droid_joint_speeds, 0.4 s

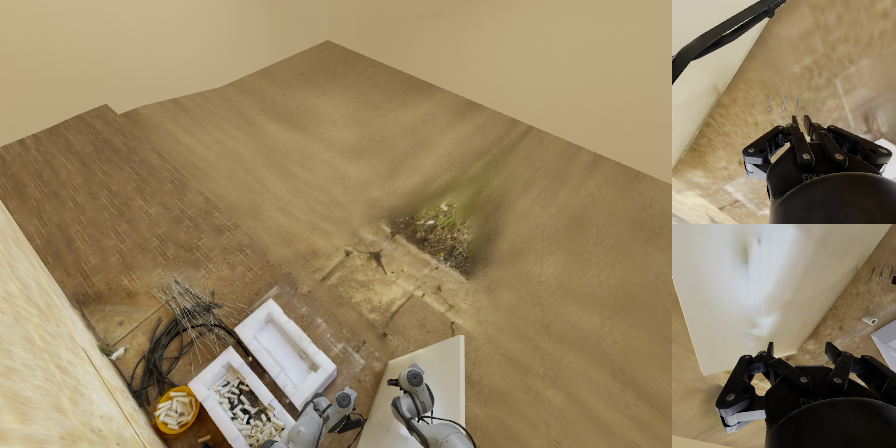R joints 42 -16 -41 -147 -19 143 21, 475 -281 217, 17 -1 -99, 8 100 0, 88. L joints 1 16 -33 -142 19 154 -58, 391 19 50, 0 -1 -100, -19 98 -1, 17. Camera 81 79 2026, 63 -5 -78, -7 -100 0

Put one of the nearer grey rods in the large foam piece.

[0.00, 0.00, 0.00, 0.00, 0.00, 0.00, 0.00, 0.00, -0.05, 0.02, 0.03, -0.04, 0.04, 0.05, -0.07, 0.80]
